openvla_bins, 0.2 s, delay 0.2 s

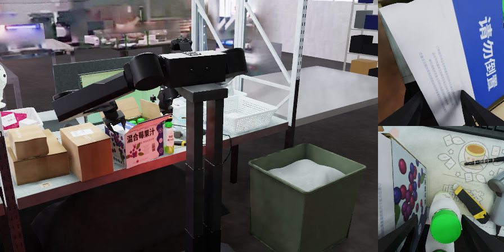R -163 -34 2131, -24 81 54, 71 -24 66, 60. L -358 22 1934, 22 76 62, 86 -45 25, 50. Base. Camera 876, 0 -94 -34

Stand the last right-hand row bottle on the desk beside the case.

129 87 119 130 127 130 158 128 128 128 128 128 128 127 128 128 128
